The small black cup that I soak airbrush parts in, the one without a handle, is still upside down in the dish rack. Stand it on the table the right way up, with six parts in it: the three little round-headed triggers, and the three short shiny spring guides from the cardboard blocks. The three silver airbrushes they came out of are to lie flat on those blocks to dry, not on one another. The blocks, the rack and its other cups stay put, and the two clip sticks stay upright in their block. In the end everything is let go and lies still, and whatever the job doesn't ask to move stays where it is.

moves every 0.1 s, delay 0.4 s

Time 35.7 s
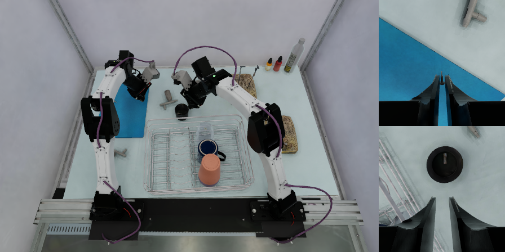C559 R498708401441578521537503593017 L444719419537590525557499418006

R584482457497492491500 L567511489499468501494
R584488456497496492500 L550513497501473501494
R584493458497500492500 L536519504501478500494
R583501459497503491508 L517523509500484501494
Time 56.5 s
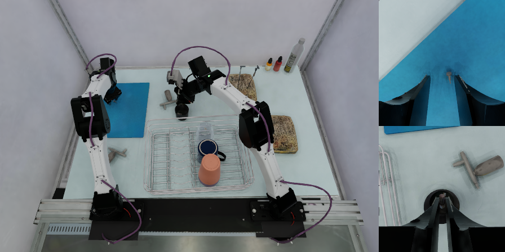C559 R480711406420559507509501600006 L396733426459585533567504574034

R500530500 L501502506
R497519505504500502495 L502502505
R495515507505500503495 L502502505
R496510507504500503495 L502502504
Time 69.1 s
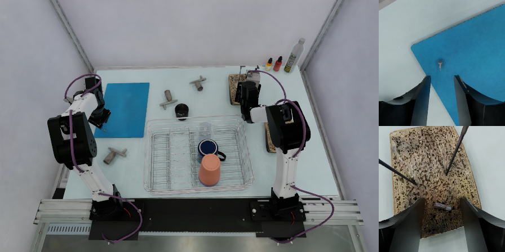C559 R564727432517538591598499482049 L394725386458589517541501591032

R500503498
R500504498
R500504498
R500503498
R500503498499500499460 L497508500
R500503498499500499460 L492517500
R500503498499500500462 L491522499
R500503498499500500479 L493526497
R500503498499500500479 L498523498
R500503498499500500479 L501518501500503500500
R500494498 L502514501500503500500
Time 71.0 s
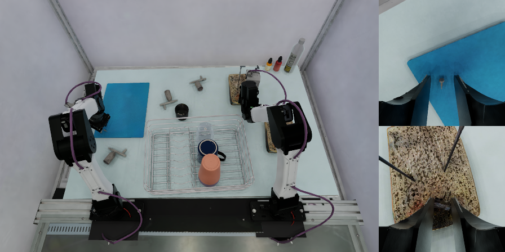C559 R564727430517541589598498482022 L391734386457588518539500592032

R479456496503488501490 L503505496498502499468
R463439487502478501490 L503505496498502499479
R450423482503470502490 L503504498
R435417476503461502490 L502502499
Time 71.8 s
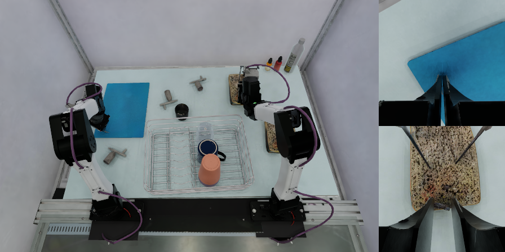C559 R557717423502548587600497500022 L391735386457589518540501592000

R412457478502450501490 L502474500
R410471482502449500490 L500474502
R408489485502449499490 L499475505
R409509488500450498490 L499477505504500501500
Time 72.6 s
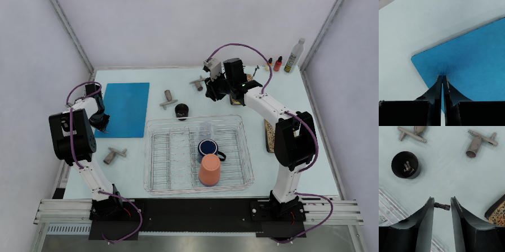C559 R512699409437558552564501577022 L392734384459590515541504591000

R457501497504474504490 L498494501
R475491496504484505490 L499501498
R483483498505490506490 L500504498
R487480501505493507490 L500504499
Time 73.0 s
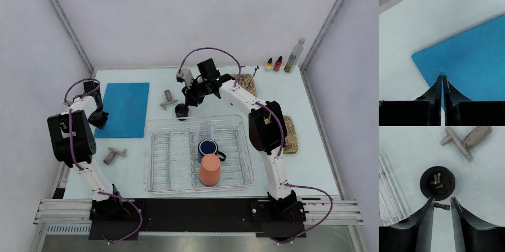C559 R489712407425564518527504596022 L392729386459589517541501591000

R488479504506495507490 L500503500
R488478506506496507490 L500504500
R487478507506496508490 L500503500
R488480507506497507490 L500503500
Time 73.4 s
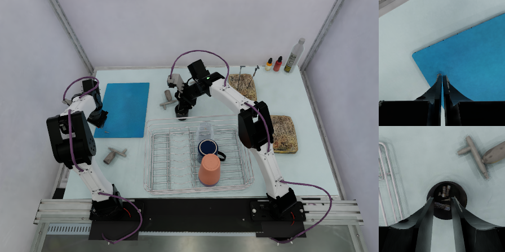C559 R483717404424565506513506599022 L392728386458589518541501591000

R491487506505498505490 L500503500
R495494504503499503490 L500503500
R498497503 L500503500
R499499502 L500503500
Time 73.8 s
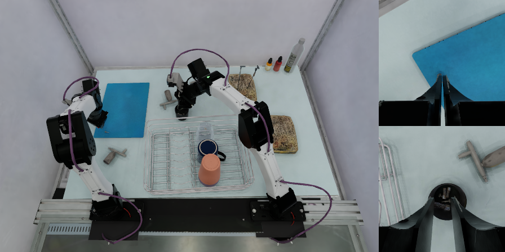C559 R482714405422563505510504599022 L392728386458589518541501591000

L499503500
L499502500
hold
R501502500
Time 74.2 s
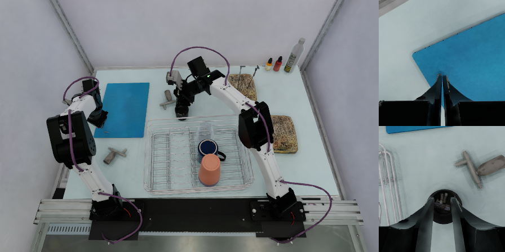C559 R480711406420560506508501600022 L392728386459589517541501591000

hold
hold
hold
hold
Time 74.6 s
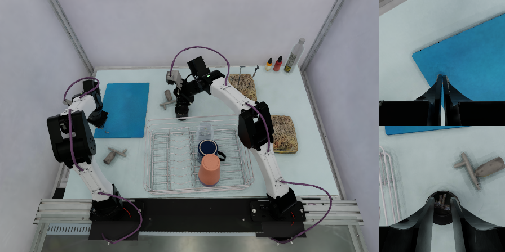C559 R480711406420559506508501600022 L392729385459589517541502591000

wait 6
R501513499 L504495497501499501521
R501524498 L507490494501498501521
R501532498 L510488491501497501531
R501535498 L510485489501496500515
R499526501 L510486489501496500510
R498522503 L509489490
R498517502 L507493490
R499513501 L506495491
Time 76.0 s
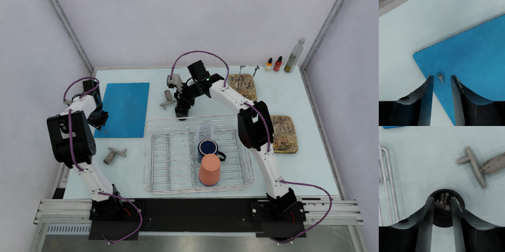C559 R480718405420560505508503600022 L392728385458589517540502591028

R499510500 L506495491
R500509499 L506495492
R501510498499500499514 L506495492
R501510498499500499508 L504497494
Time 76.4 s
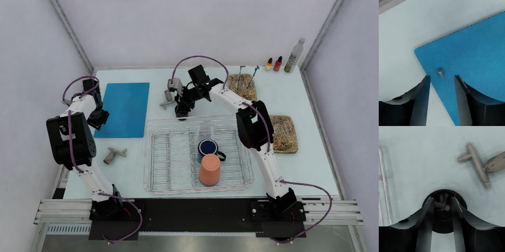C559 R480722405420560506508501600022 L393726385458589517539501592034

R501510498499500499507 L502500496
R501507498 L500502498
R500504499 L500502499
hold
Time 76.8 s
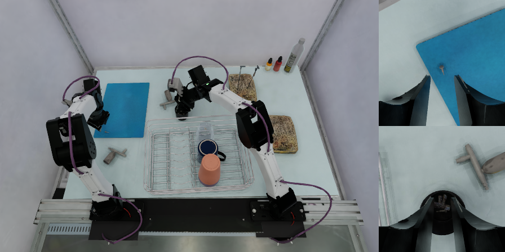C559 R480722406420559507508500600027 L394725383458589517538501593034

hold
R499487500
R499475500
R501455501
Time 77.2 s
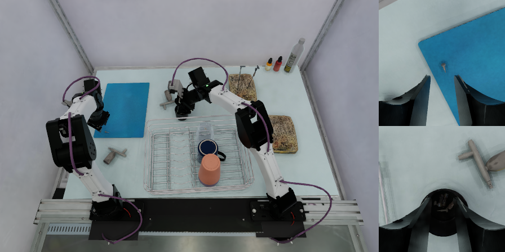C559 R480724405420560506508501600030 L394724382457589516537501593034

R501435504
R511442516500512503505
R523462524498523504505
R537490532494535504511
R545490547496543507507
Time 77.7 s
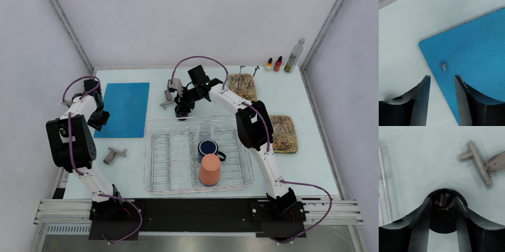C559 R480720406420560506508502600030 L394724382457589516537501593034

R547476562501548510511
R546464568506549512507
R543460569507549513512
R543461566507549513507
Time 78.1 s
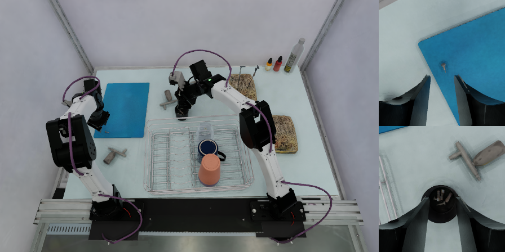C559 R484718409423562516525507597038 L394724382457589516537501593034

R542465562507550512511
R543471558506550512507
R536484553504542510507
R530497550503533508500
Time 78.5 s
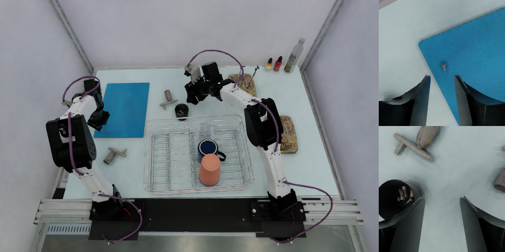C559 R498721426437560549567511573053 L394724382457589516537501593034

R520505543503522506500
R513506536504515504500
R509494525505509504500
R506480521507506504500
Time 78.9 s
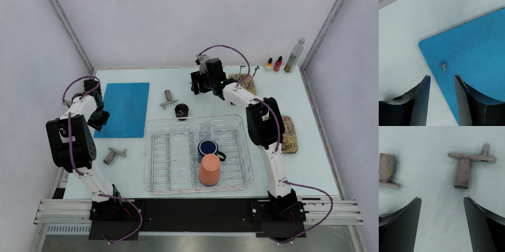C559 R505719438456555571589515544061 L394724382457589516537501593034

R505470519508505504500
R505468519508505504500
R506470518508505504500
R506471517507504504500
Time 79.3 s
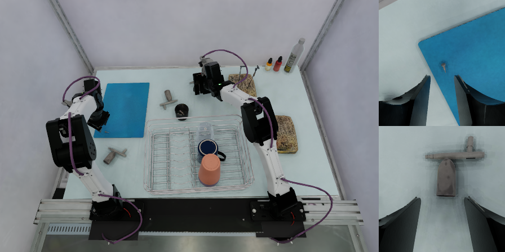C559 R508729442462558572592516535061 L394724382457589516537501593034

R506475515506504503500
R506481510504503502500
R504489505503502501500
R501496500
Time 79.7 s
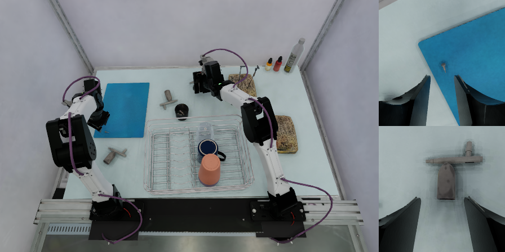C559 R507726445462555575592516534061 L394724382457589516537501593034

R498498498
R498499497
R499499497
R499499497
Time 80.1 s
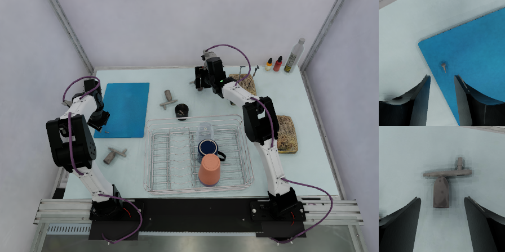C559 R509722448464551578593517532061 L394725382457589516537501593034

R499499497
R499500497
R499500497
R499499497
R498498498
R498496499
R498495499
R499496500
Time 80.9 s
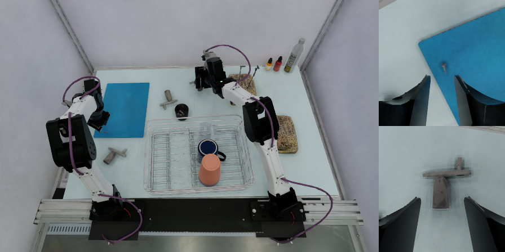C559 R509722448464551578593517532061 L394725382457589516537501593034

R500498500
hold
R500502500
R499502499
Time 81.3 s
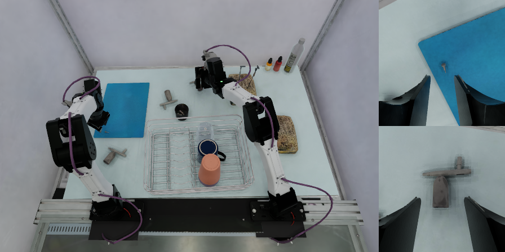C559 R509721448464551578593517532061 L394725382457589516537501593034

R495508508
R491514517499502500500
R488519522
R487532523498503499500
R491550510494503497500
R493558501492502497500
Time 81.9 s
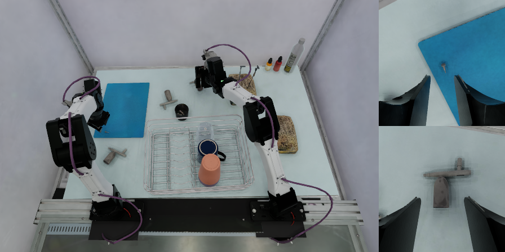C559 R509720448464550579593517532061 L394725382457589516537501593034

R495553497493502497493
R496543498495502498493
R498535500496502499494
R499532500497502499500
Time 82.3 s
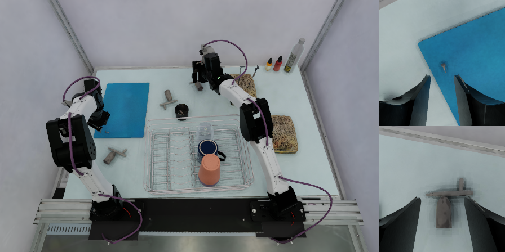C559 R506720455464546581593517532061 L394725382457589516537501593034

R499531500496501499500
R500531500496501499500
R500531499496501499500
R500531499496501499500
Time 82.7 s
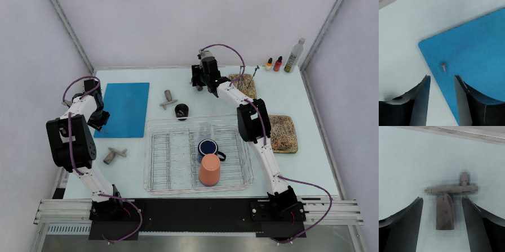C559 R505725455465548580594516531055 L394725382457589516537501593034

R500528499496501499500
R500519499
R499505501500501500460
R499500500500501500460
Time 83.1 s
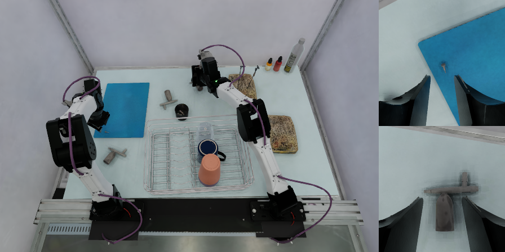C559 R505728455465549580594516531055 L394725382457589516537501593034

R499499500500500500471
R499498500500500500487
R500498500500500500487
R500498500500500500487
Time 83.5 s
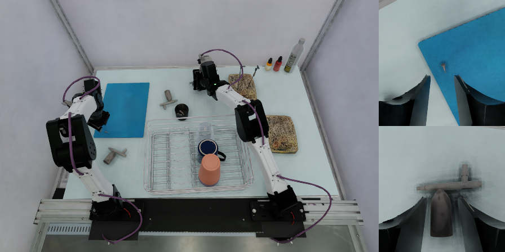C559 R505733454466551579594516529027 L394725382457589516537501593034

R499489500
R499480500
R499476500
R500473501
R500477501
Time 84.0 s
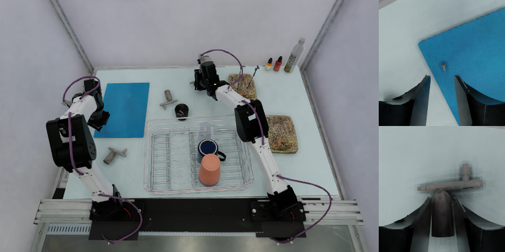C559 R505733454467551579594516529028 L394725382457589516537501593034

R500479501
R500479502
R499478503503500501490
R504467496506502502490
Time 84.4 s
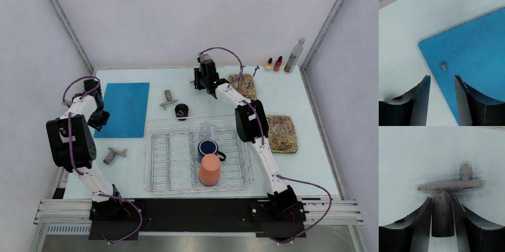C559 R505731454467553578594516529028 L394725382457589516537501593034

R510457488508505503490
R522442473511509503490
R529422465516513504490
R535410460521516506490
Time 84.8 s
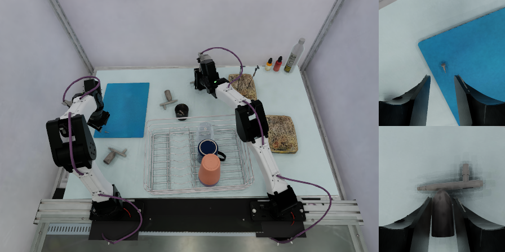C559 R505732453468555577595516528028 L394725382457589516537501593034

R540409458523519506490
R547427453518524505490
R553447448511528503490
R560469445505532502490 L498510501
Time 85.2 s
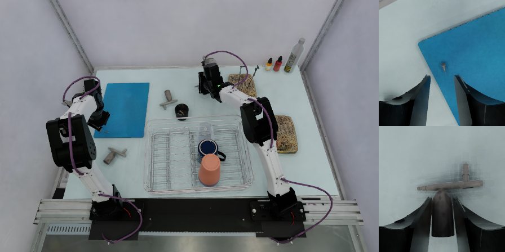C559 R512726442474555579597514522028 L394725382457589516537501593034

R567484442501535501490 L497520502
R577501457496532501490 L497525502
R585514472493528501490 L497526499
R575529497491521501490 L498521498
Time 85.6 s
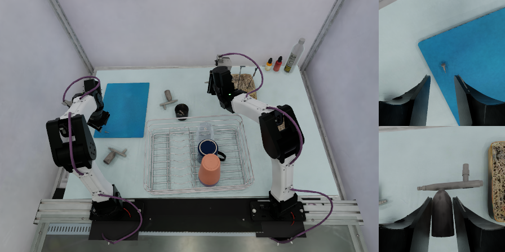C559 R524705427490542590599515504028 L394725383457589516537501593034

R569541514489517501490 L498515499
R537549514491510500490 L499512499
R507556510492504500490 L499512498
R489547504496500500490 L499511497
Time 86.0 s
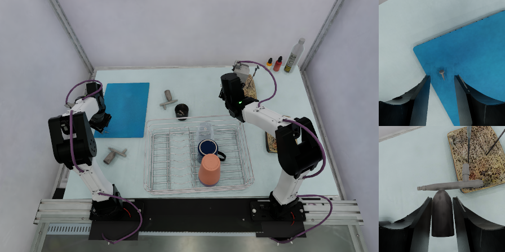C559 R545701416515544589595518475028 L394731384457589516538501593034

R484532503 L499511496
R489516502 L499509495
R497510501 L499507495
R503508499 L499506495
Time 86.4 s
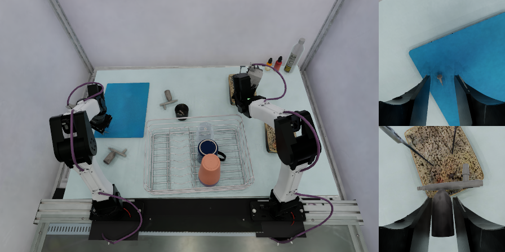C559 R555714420524551582592514464028 L394733384457589517538500593034

R505510497 L499505495
R506511496 L499505494
R506512496 L500505495
R506512496 L501504496
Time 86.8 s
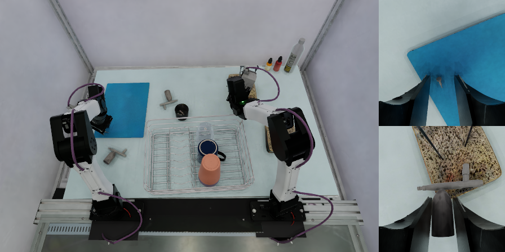C559 R550717421521550584593516467028 L394734385457589518538500593034

R506512495 L500503497
R504507497 L500503497
R502502499 L500503497
L500503497
